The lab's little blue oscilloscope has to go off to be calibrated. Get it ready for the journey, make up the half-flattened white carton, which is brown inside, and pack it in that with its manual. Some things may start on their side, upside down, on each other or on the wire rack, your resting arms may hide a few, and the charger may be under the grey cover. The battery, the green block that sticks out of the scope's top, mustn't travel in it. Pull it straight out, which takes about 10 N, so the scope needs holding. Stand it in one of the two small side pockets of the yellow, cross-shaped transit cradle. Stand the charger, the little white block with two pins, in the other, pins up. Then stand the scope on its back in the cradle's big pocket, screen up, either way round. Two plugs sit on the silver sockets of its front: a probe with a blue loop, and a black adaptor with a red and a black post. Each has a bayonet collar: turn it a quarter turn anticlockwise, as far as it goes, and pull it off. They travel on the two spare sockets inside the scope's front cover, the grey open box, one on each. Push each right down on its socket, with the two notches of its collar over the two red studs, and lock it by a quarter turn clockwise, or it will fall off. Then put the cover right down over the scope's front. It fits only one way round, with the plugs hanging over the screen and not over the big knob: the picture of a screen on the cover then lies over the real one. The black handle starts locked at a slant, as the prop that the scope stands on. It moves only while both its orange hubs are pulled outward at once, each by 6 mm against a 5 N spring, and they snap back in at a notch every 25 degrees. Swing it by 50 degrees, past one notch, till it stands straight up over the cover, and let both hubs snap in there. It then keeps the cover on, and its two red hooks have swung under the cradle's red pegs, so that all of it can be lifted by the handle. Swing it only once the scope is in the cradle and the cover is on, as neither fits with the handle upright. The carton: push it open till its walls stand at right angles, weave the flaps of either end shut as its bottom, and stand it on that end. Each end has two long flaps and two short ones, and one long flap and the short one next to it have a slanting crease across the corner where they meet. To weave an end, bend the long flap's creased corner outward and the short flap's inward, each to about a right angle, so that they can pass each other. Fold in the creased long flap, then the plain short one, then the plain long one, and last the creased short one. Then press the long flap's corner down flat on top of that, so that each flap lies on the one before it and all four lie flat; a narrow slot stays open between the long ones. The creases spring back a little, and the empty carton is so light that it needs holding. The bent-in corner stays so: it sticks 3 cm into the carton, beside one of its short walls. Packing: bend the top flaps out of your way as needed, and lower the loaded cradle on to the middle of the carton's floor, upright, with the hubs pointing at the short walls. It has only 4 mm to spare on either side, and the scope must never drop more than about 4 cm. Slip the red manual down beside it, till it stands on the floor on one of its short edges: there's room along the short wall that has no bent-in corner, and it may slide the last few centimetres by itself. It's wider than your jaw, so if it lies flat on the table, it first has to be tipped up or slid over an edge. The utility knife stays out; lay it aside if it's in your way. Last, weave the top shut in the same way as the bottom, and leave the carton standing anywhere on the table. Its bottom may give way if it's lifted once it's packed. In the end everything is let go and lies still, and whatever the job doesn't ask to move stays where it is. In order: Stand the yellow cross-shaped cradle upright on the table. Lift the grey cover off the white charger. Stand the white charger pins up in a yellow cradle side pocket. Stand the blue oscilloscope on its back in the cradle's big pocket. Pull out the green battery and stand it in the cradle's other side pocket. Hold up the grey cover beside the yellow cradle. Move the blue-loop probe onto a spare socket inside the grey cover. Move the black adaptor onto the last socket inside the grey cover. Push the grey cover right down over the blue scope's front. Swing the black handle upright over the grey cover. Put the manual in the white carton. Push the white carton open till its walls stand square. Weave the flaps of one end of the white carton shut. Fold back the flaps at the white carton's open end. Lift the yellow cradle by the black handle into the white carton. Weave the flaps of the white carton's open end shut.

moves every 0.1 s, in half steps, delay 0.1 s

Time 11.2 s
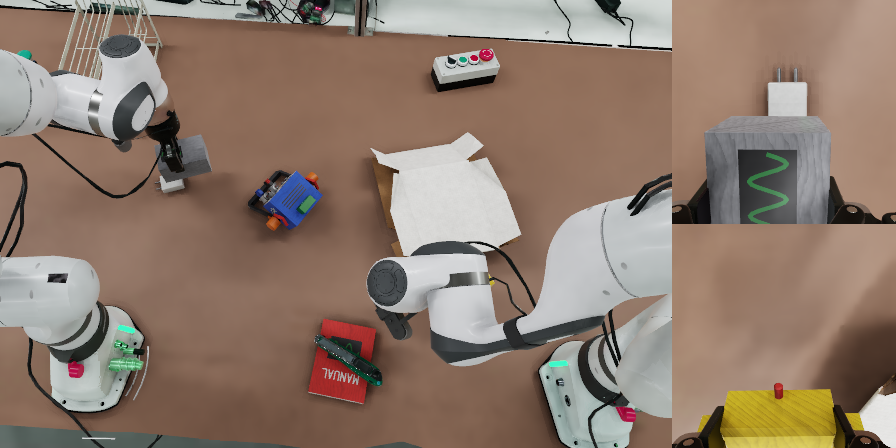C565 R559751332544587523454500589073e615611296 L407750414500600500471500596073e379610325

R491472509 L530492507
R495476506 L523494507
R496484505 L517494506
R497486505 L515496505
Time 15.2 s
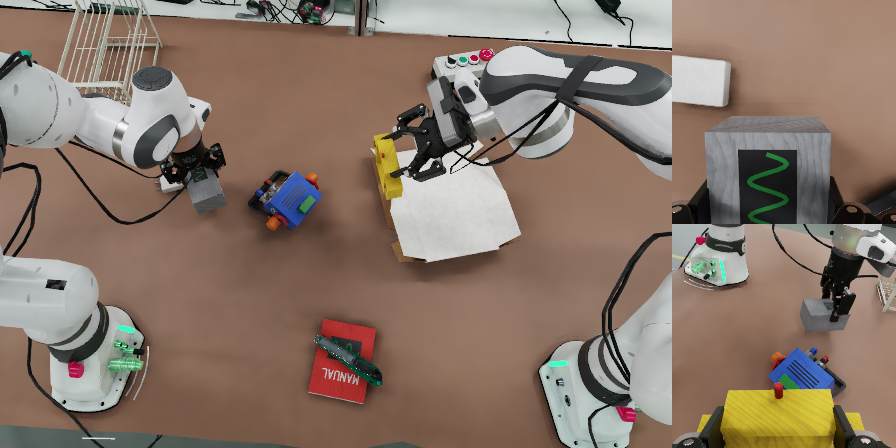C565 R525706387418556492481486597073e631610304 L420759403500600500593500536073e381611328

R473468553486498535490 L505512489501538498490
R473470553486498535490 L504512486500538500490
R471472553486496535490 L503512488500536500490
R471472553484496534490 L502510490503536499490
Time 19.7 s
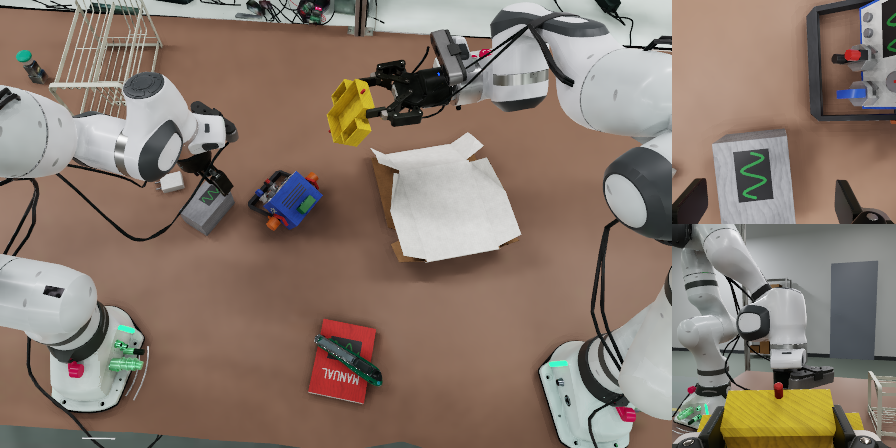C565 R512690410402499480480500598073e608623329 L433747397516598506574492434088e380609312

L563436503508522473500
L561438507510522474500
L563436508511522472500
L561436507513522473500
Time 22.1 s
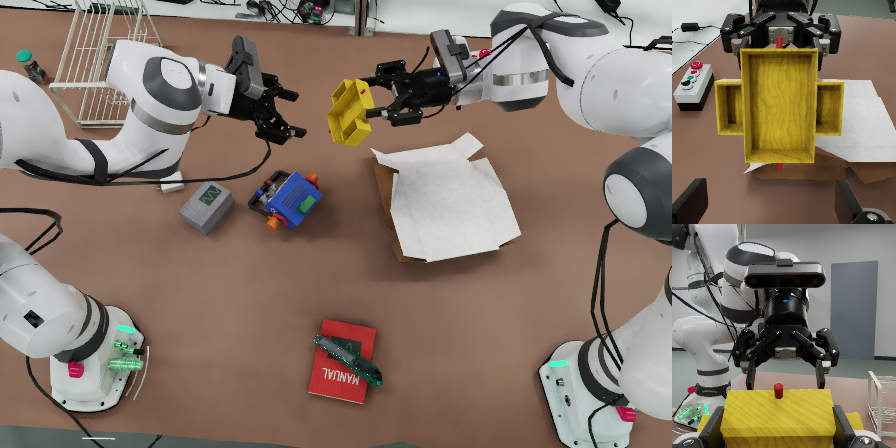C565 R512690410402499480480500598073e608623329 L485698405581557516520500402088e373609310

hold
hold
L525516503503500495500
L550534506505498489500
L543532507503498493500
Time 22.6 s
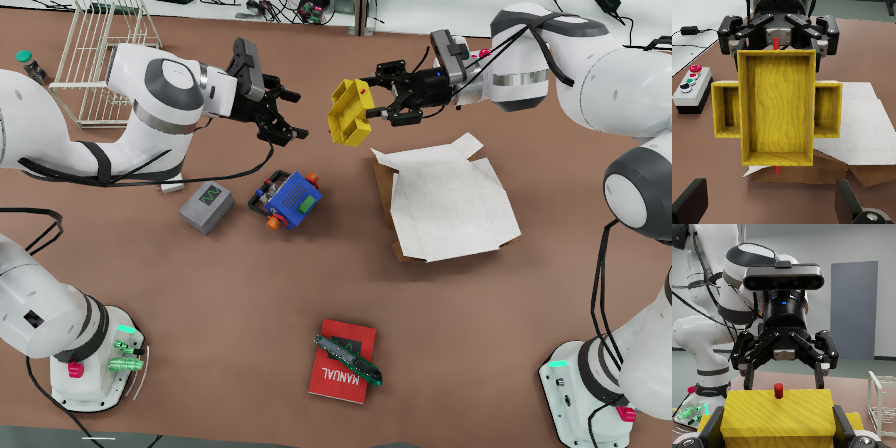C565 R512690410402499480480500598073e608623329 L490701405583553517520500402088e375609312

L535522510503498495500
L529508509
L532520506
L531522508
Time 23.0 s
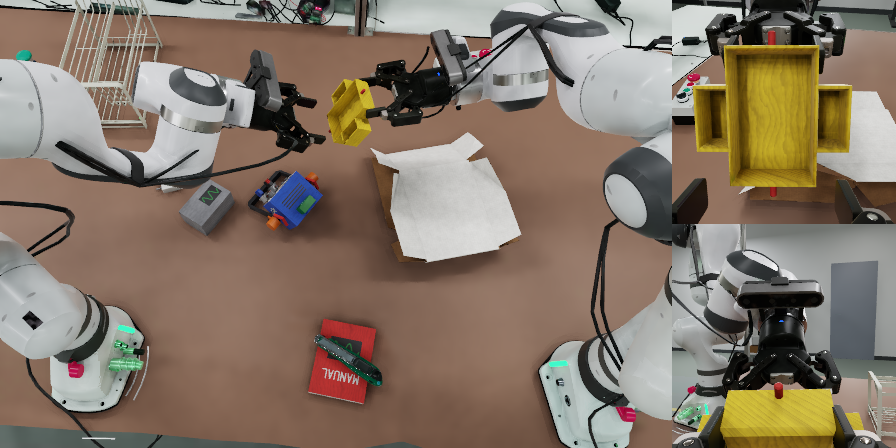C565 R512690410402499480480500598073e608623329 L496705406584551518520501402088e380610318

L524508509
L520510505
L517510506
L515508505
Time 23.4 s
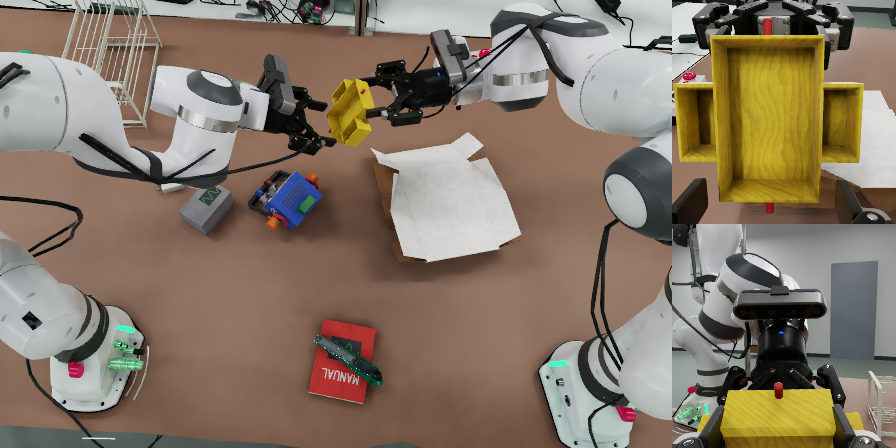C565 R512690410402499480480500598073e608623329 L500708407584551518520501402088e385611323

L514506504
L514508504
L513506506
L511506505
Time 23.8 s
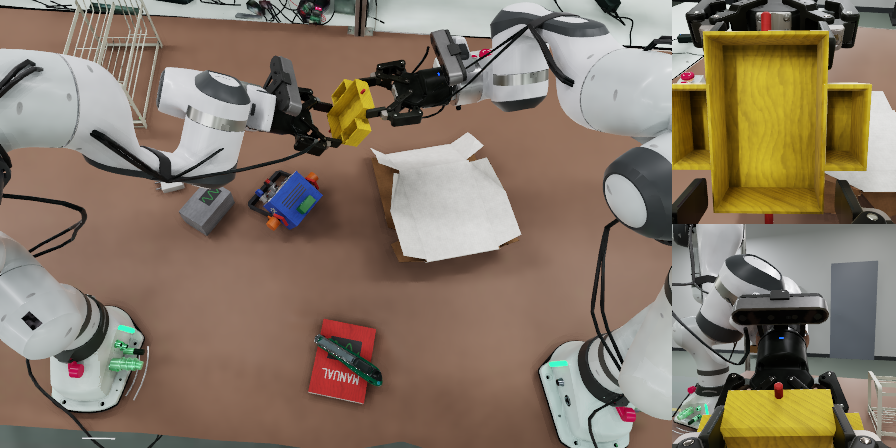C565 R512690410402499480480500598073e608623329 L503709408584551518520501402088e387611325

L506502501501500498460
L504500502501500498460
L502500501501500498460
L502500501500500500460
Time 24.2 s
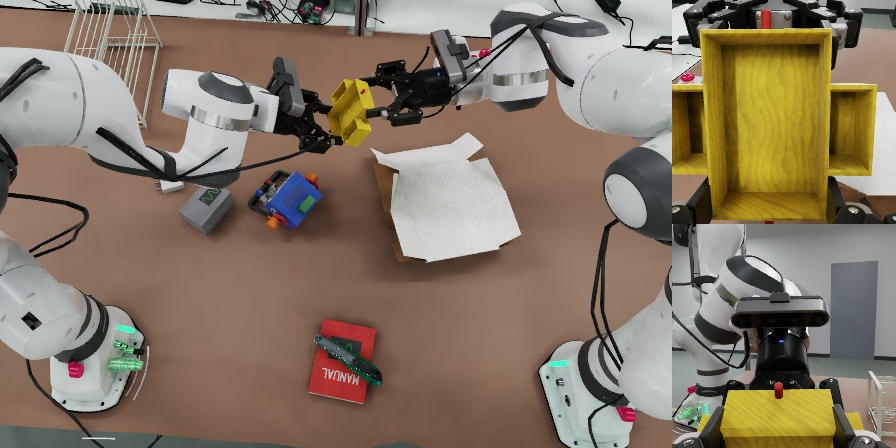C565 R512690410402499480480500598073e608623329 L504710408584551518521501402073e388612326

L502500501500500500460
L502500501500500500460
L502500501500500500460
hold
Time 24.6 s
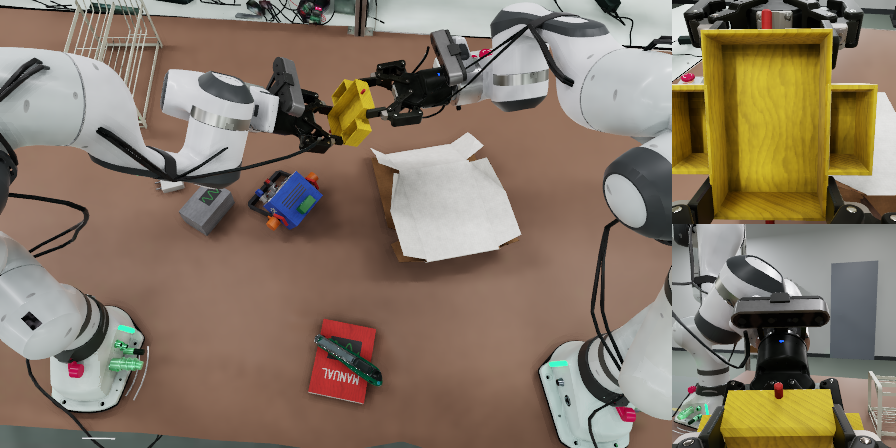C565 R512690410402499480480500598073e608623329 L504710408584551518521501402073e388612326

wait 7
R500500500500500500516
R500500500500500500516
R500500500500500500516
R503502499500500500509
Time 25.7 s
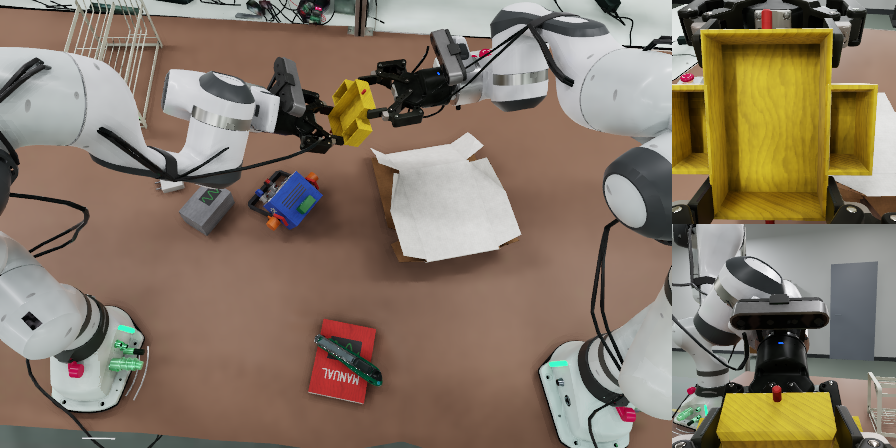C565 R511690410402499480480500598088e608623329 L505710408584551518520501402073e388612326

R504502502 L496498500
L496498500
L496498498
hold
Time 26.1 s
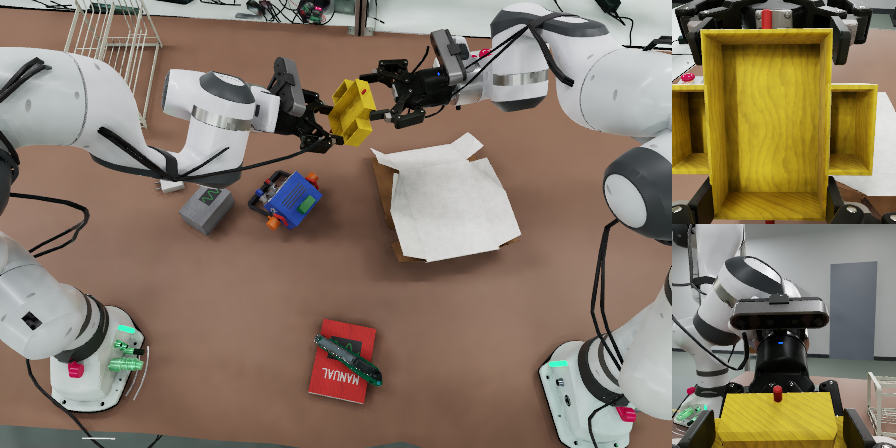C565 R512690410402499480480500598088e608623329 L504710408584551518521501402073e388612326

hold
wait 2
R530502503
R559502510
R580500513
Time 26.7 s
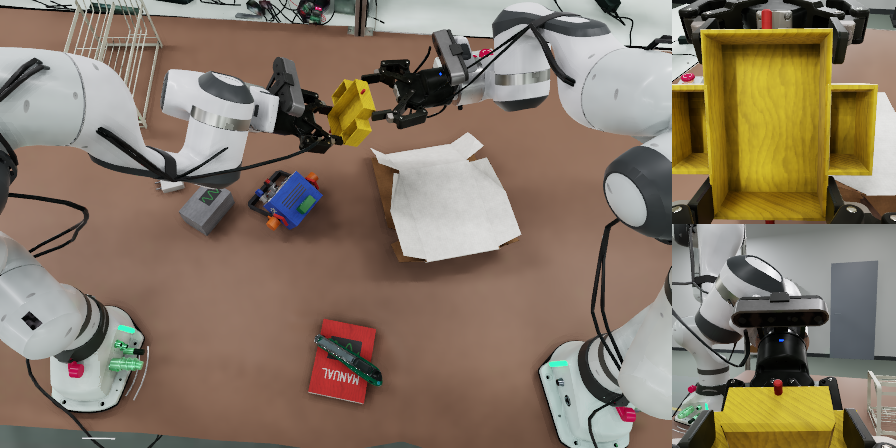C565 R515691411402499480480500598088e609623329 L504710408584551518521501402073e388612326

R548496505
R529506485496500489500
R530514470494502480500
R537510460493504472493 L492520479499502511490
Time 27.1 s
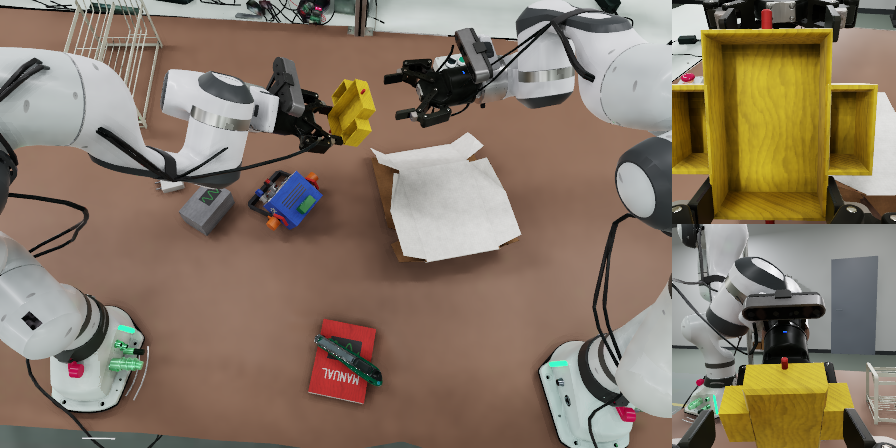C565 R525692411402503480480502598088e613621328 L504710408584551518521501402073e388612325

R526506455493504472493 L485540457500504522490
R506512459494502475495 L483544452500502524490
R504518458493504477495 L486538456498502523490
R513518458492504474495 L480544457500504524490
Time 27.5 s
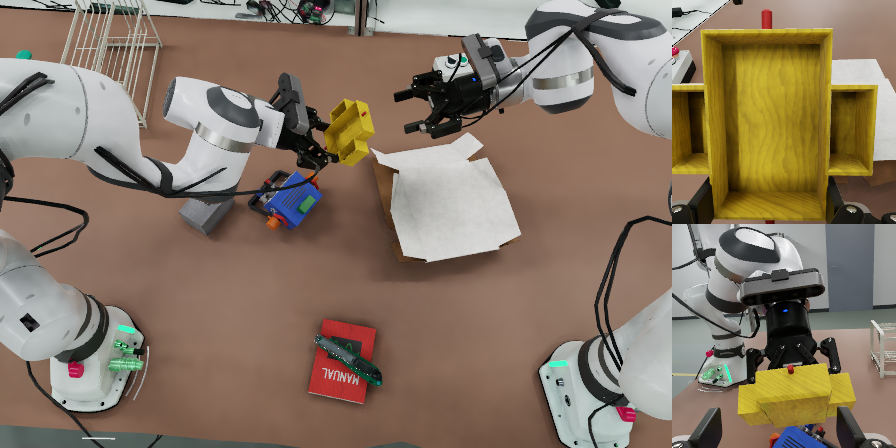C565 R530694403404520481483510598080e621614318 L502717400577562516518504402073e388611323

R512512457493504477500 L480544457500504524490
R507508457494504475500 L484542455500502524490
R510518456492506474500 L482542454499502526490
R509516458494506475500 L482542458498502523490
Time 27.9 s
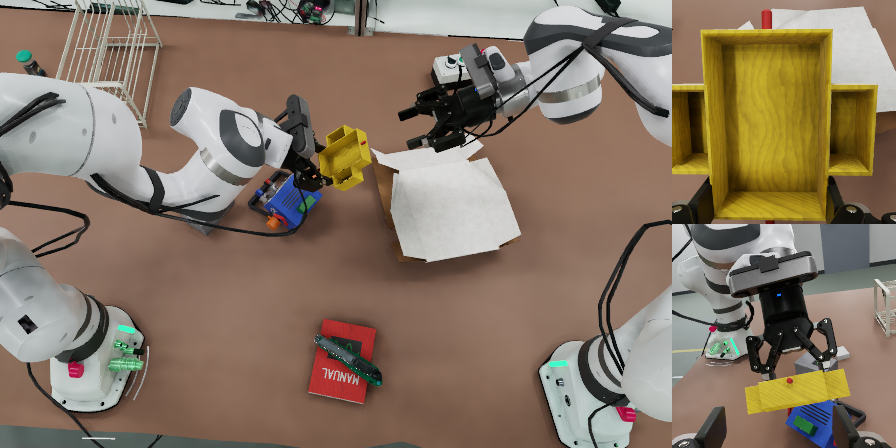C565 R532698393409538483489519598076e629611308 L497728389564576513513506401073e389611322

R510510456494506475491 L482540458499504522490
R512516457493506472491 L483542457500504524490
R511512459496506476494 L483542457500502524490
R509512458495506478500 L485542457500502524490
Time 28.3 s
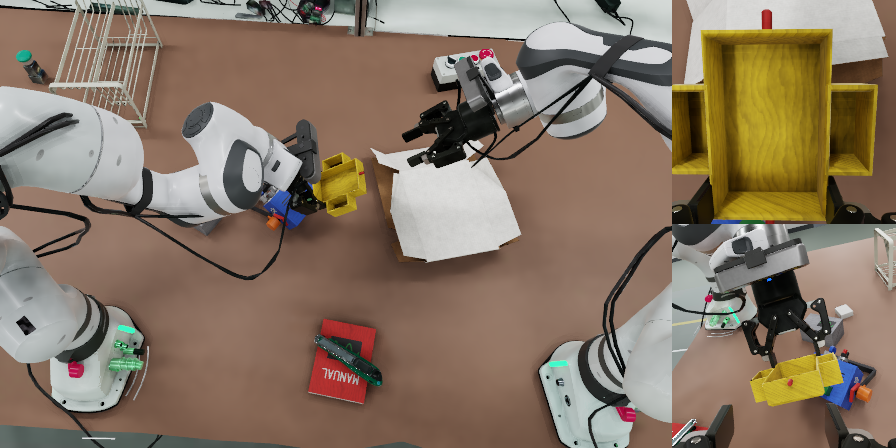C565 R534701385416552484496524597067e636609301 L494735381553584511509507401073e389611321

R512516455494508475500 L482544458498504523490
R511514459496508476500 L484542459498504523490
R511512459496510476493 L486540460499504522490
R516516457494510475493 L485544457498506523490
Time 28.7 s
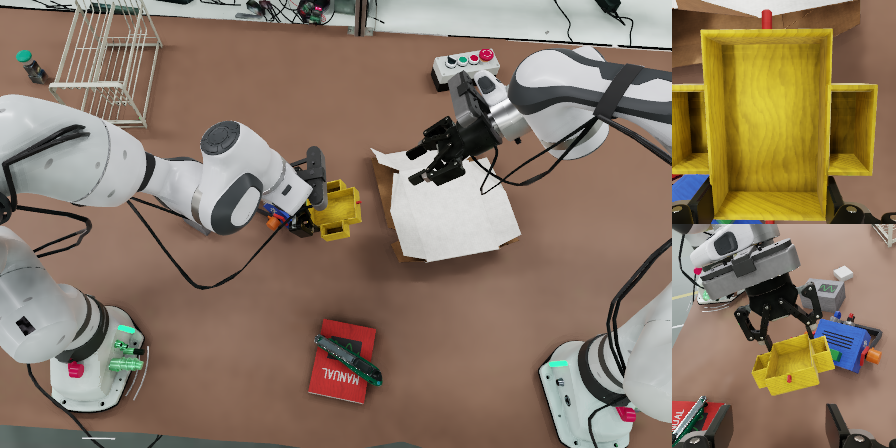C565 R536704376426566486506527596066e642609294 L489745371536593508504507400073e391612321

R513516459496508476495 L486542460498504523490
R511510459498510477500 L489540462499504522490
R513514458497510474500 L489542457498506523490
R513514458499510475500 L488542459496504522490
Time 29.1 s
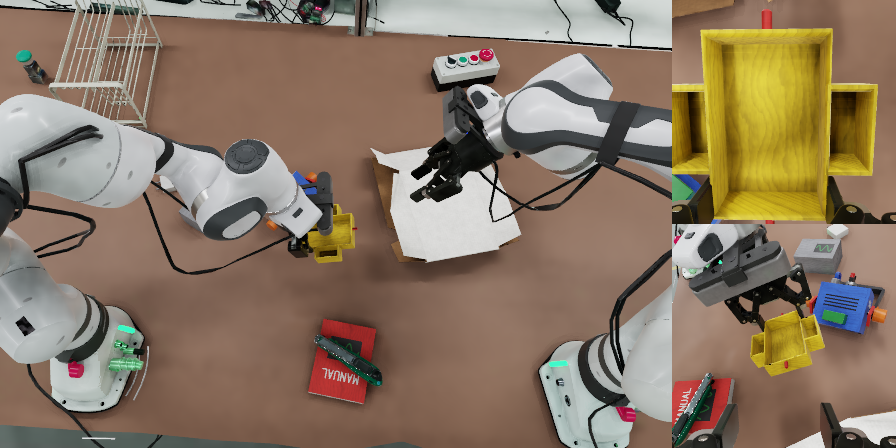C565 R538707368436576488515528595061e645609288 L485753362522597505499505400073e393613323

R511512459499510475500 L492542461497504521490
R514514456499512473500 L488542459496506522490
R513512459500510478500 L489540462496504518490
R512512455500514476500 L499540475497502512490
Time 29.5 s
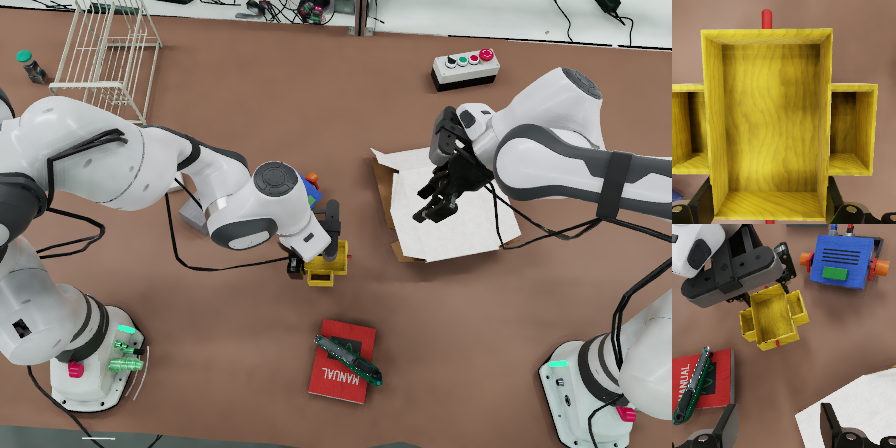C565 R540710357452587491528525593061e646610281 L481763352504600501494501400073e399615326

R518518449499516469500 L497546483499502511490
R517520435502518463500 L499554488499502506490
R515516436503518466500 L509552495
R513510468502510481500 L508526506
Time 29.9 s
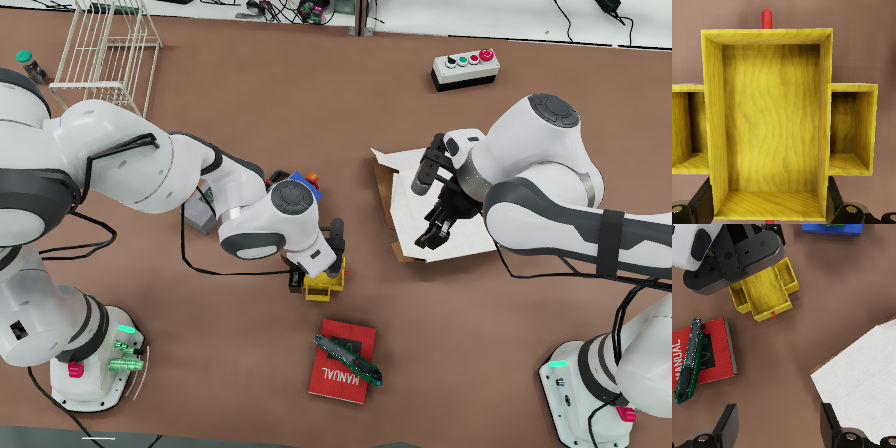C565 R544714345473596496544516588061e645611274 L480773350499600500493500400073e405619330

R508510473501510483500 L505508503
R509510471500512480500 L508494497
R508512460502510477500 L504498497
R501502478502508490500
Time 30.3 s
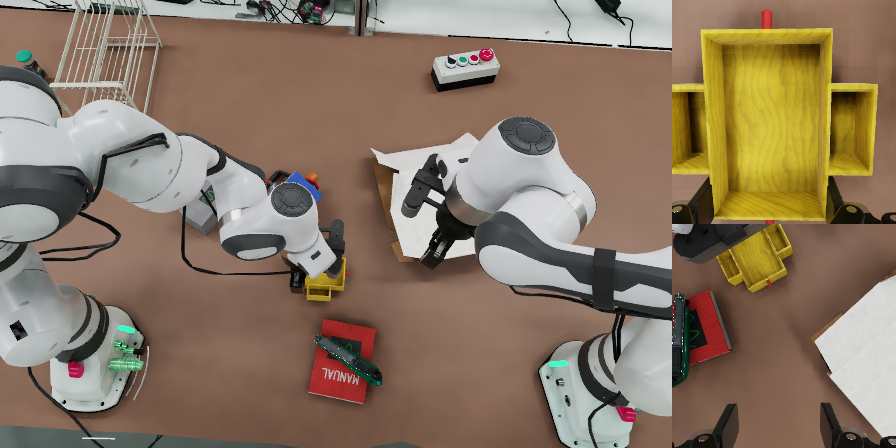C565 R546717339485599497550510586061e644612271 L481774350500600500493500400073e407620331

R505502489502506492500 L504500500
R507504486502506490500 L504500500
R504504478502506487500
R501504485502506492500
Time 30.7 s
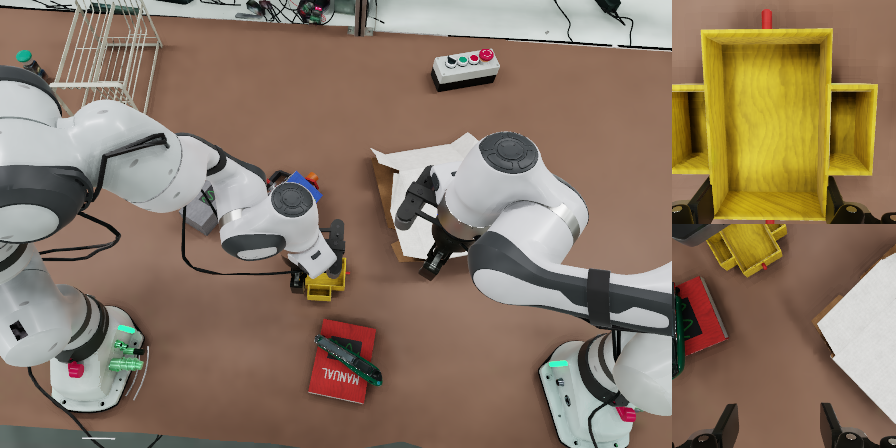C565 R547718335492600499554505584061e643612269 L481774350500600500493500400073e407620331

R502502490501504494500
R501504489501504494500
R502504486502504492500
R501502489501504494500
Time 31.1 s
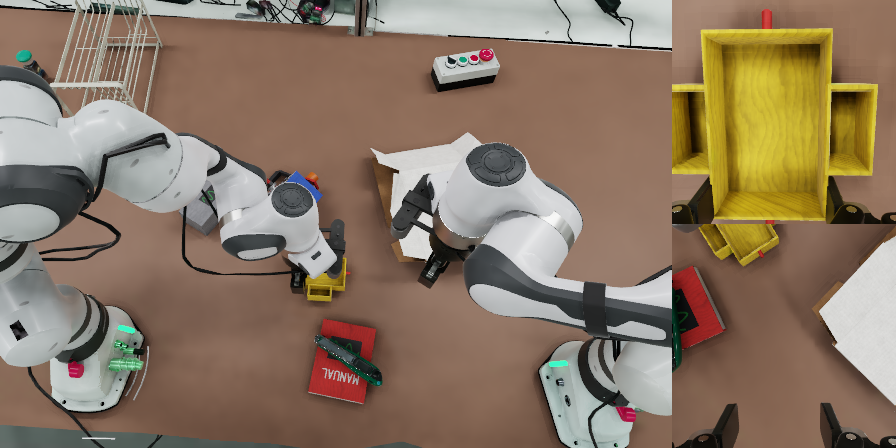C565 R547719333498600500557502582061e642612269 L481774350500600500493500400073e407620331

R498500495
hold
hold
hold
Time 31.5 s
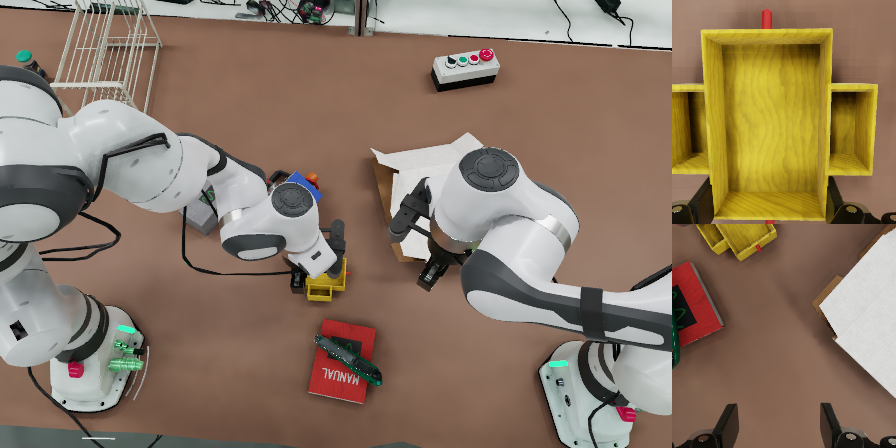C565 R548719332500600500558500582061e642612269 L481774350500600500493500400073e407620331

L500506500
L500512500
L500514500
L499514502
L500500500
hold
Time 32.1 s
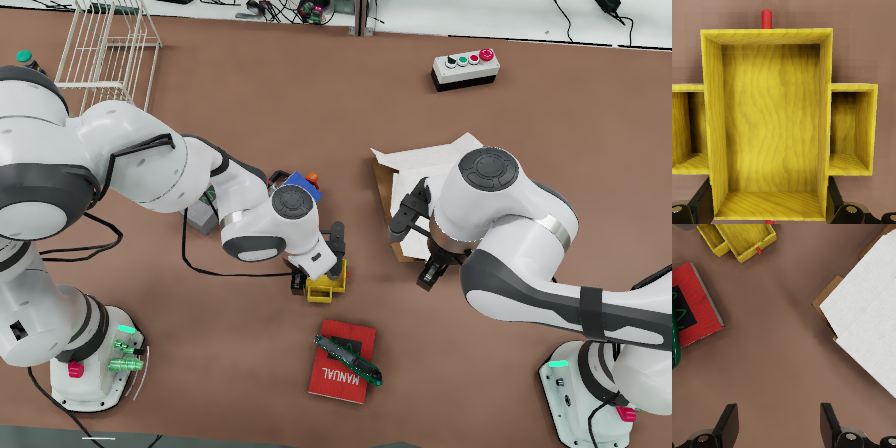C565 R547719332500600500558500581061e642612269 L481776350500600500493500400073e408621332

hold
hold
R480514482 L500500500500500500516
R459528465 L500500500500500500516
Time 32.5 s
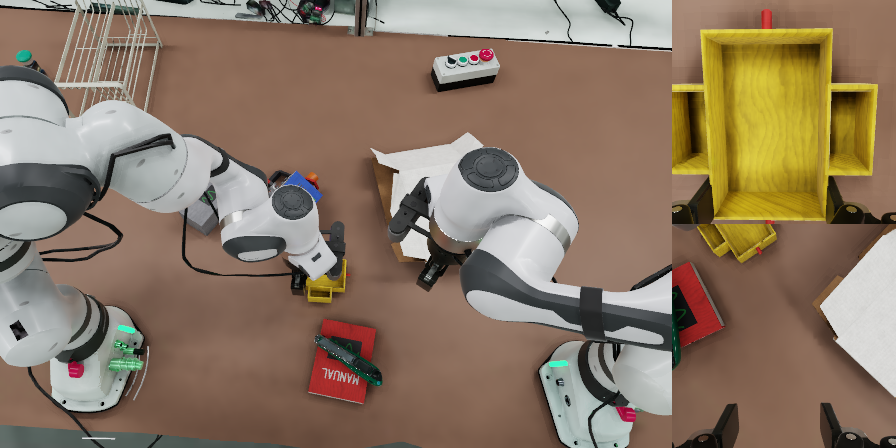C565 R547719331500600500558500581061e641612269 L481776350500600500493500400073e408621332

R452534457 L500500500500500500516
R457530464 L499470502500500500509
R460526468 L496440503
R454528461 L492420503
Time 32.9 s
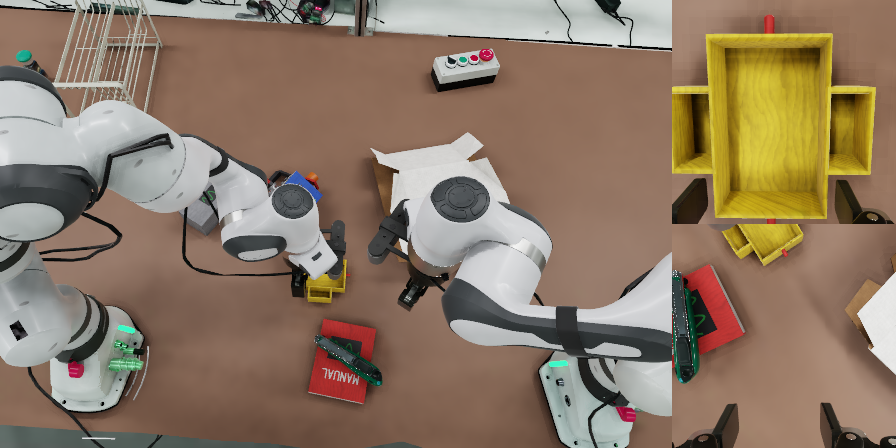C565 R537726323500600500558500582061e635610274 L482771350501600500493500400088e405619330

R453532460 L474432517495498502500
R452532462 L464452529492498503500
R456530466 L462462538493498501500
R457526469 L461464535493498501495
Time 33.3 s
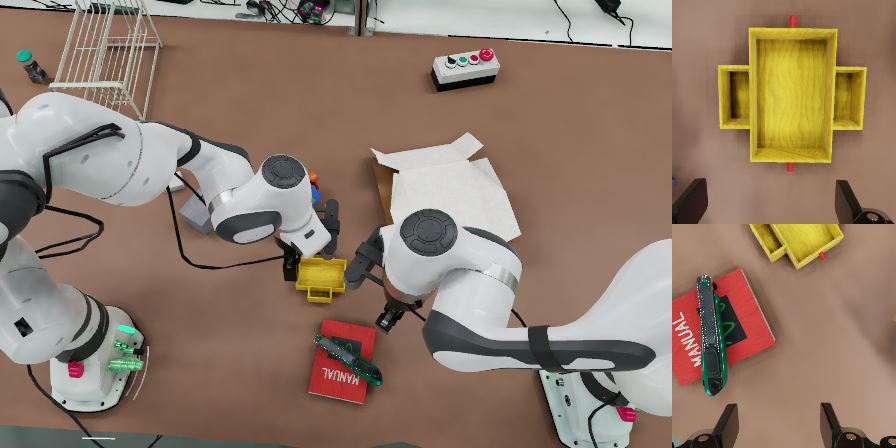C565 R527733314500600499558501582061e628610280 L476759356500600497495497400088e395614325

R459526470 L457466535490496502495
R455528463 L449468547488496501500
R474520481 L470480530494498499500
R473518483 L472482522494498499500
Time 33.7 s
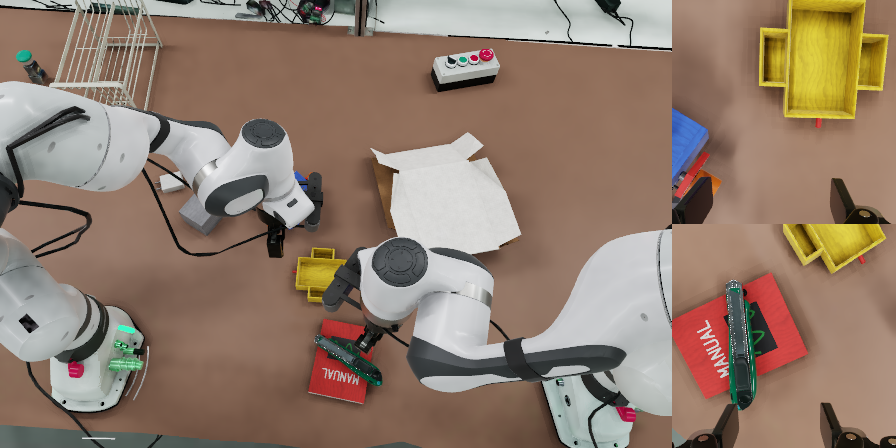C565 R520737307500600499558501582061e621610286 L469753363499600491497491400083e390612323

R467520476 L460480528493498501500
R453532458 L443470546489496499500
R472520480 L464480529494498499500
R485520495 L469490519493498497494
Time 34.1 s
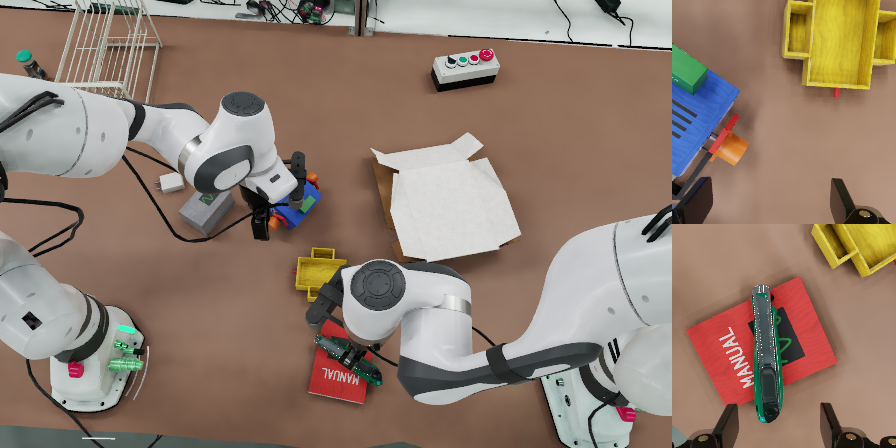C565 R513743301500600499558501582061e613612294 L460748371500599486500486401083e385611321

R488524492 L458492524491498496494
R482538483 L437482545489496495500
R486526491 L459484527492498498500
R494506504 L469490514493498497500
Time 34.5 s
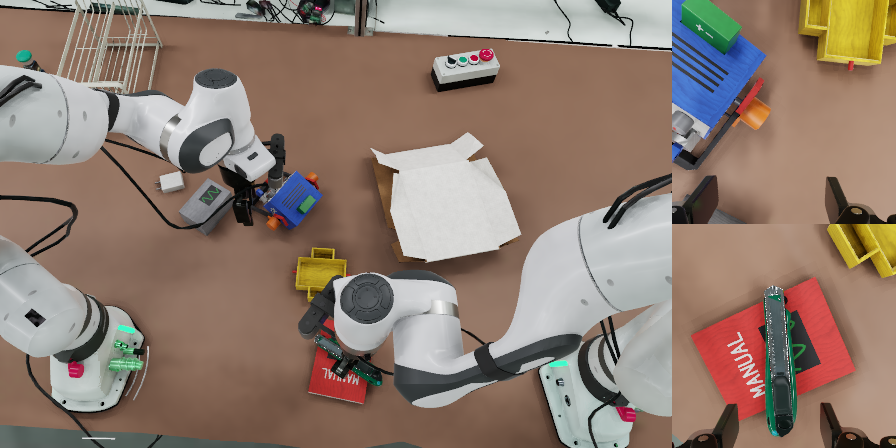C565 R510749299500600499558501581061e609613299 L451746377503598480502480402077e382610321

R500494504 L457494522490496493500
R502496501 L432492541489494490500
R504498502 L456492523494496495500
R504498502 L468494511495496491492
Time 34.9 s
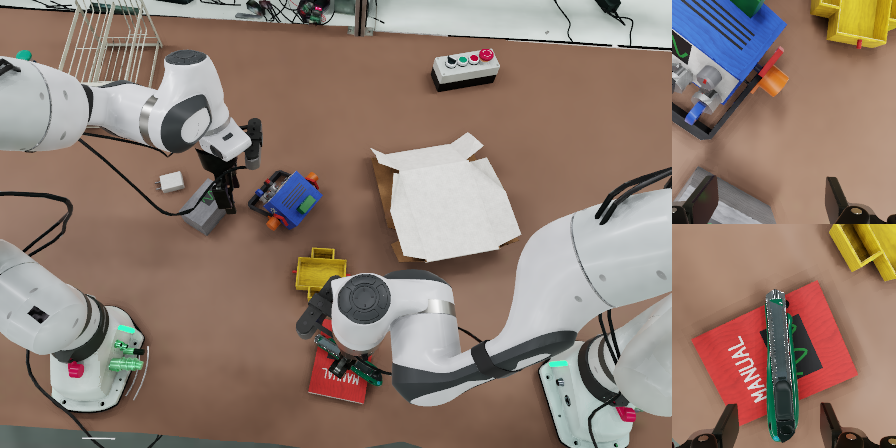C565 R510748299500600500558501581061e608614300 L441745383509596475504474404077e379610321

L455496516493496488492
L425494533491494482494
L454494518494496490500
L468496511496496489500
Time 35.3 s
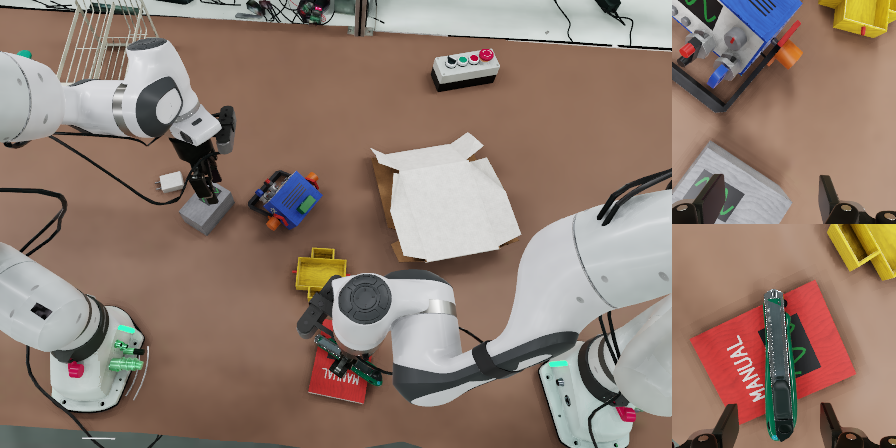C565 R510748299500600500558500581061e608613300 L431744388519594470505469405068e376610321

L457498515498494486500
L427498528497490479500
L427498523500492478500
L442500519502492477500
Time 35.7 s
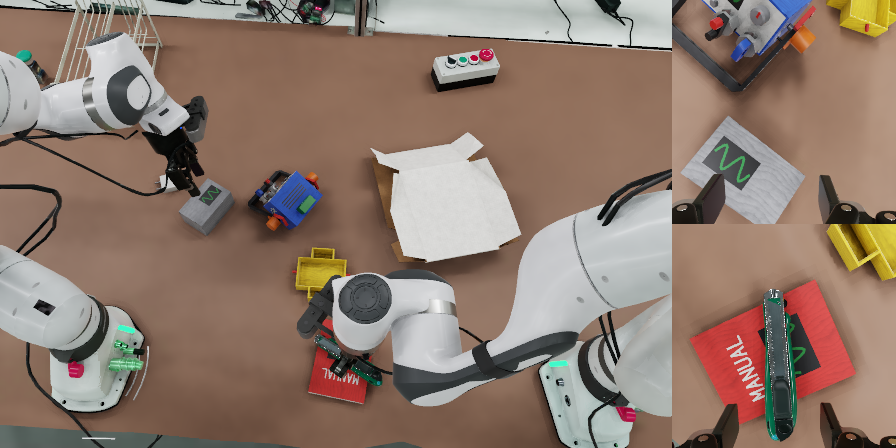C565 R510748299500600500558500581061e608613300 L422744392530591470507467406068e373609321

L445504518503490479500
L440506520506490478500
L441506521509490476500
L449506518509490480500
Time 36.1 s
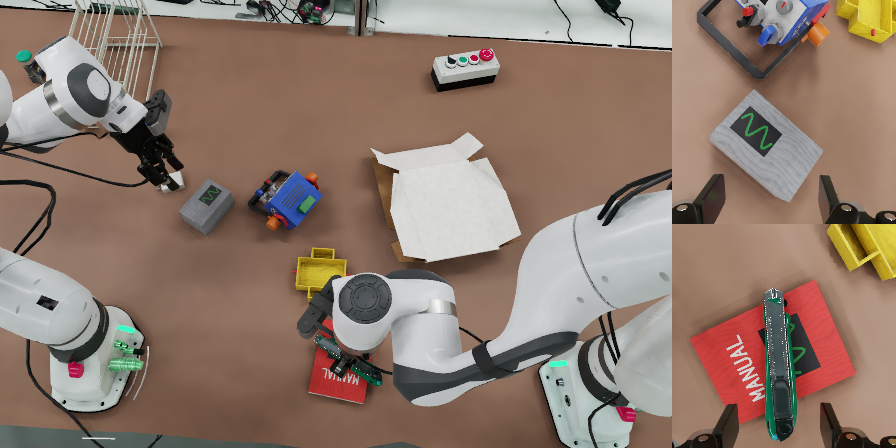C565 R510748299500600500558500581061e608613300 L408744397548585478509470405068e369609322

L446514516511490481500
L448518522516488481500
L451518519514488484500
L452524513515490487500
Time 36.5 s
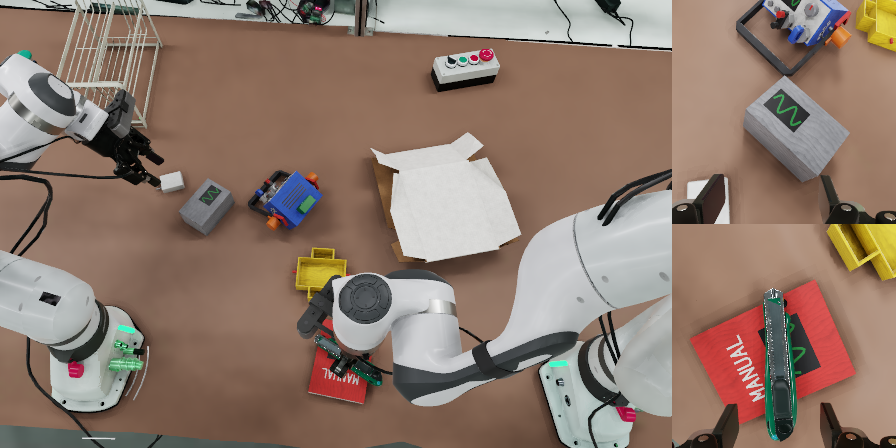C565 R510748299500600500558500581061e608613300 L396748401560579490514478403068e367610324

L456526519518490486500
L448532515518488486500
L455532512516490490500
L468526516515492492500
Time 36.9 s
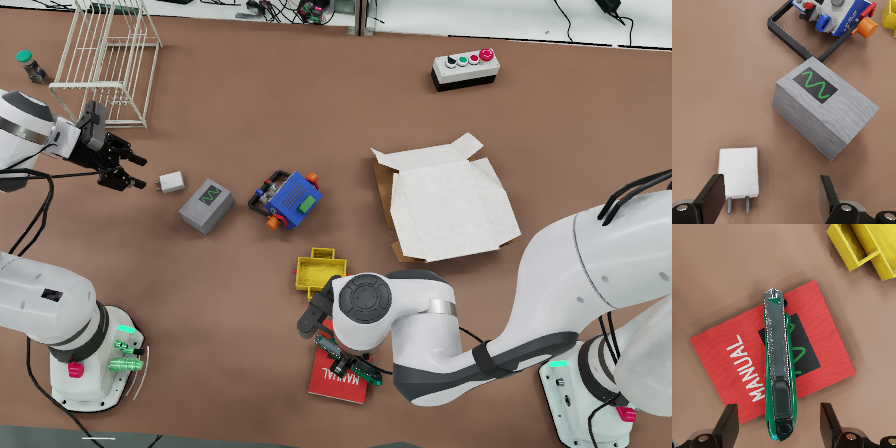C565 R510748299500600500558500581061e608613300 L388752404566575503519487403068e366611329

L465532512514492493500
L471526510512492494500
L485512508509494495500
L492512507506498496500
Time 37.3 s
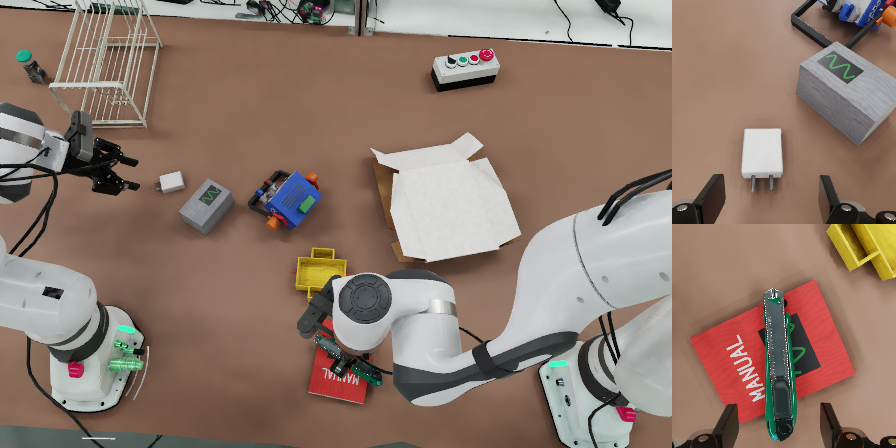C565 R510748299500600500558500581061e608613300 L381758407568571514525495403068e366613336

L497516507506498496500
L497518507504498497500
L497516505504498497500
L497510505504498497500
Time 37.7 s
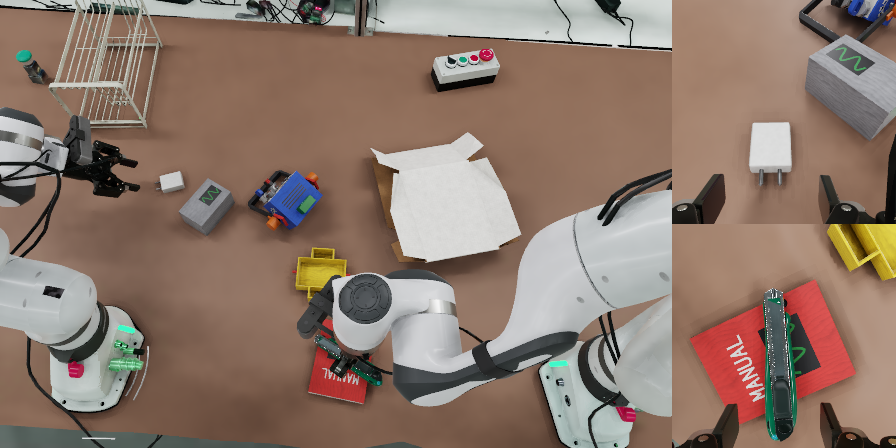C565 R510748299500600500558500581061e608613300 L381761408569570517526498403068e366614340

L497514505504496497500
L497514505504498497500
L500508504
hold
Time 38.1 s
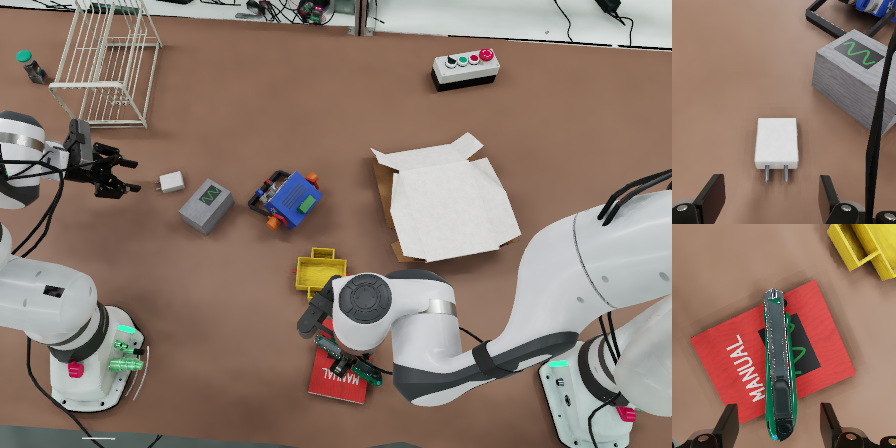C565 R510748299500600500558500581061e608613300 L380763409570569520527500404068e367615343

hold
hold
hold
hold
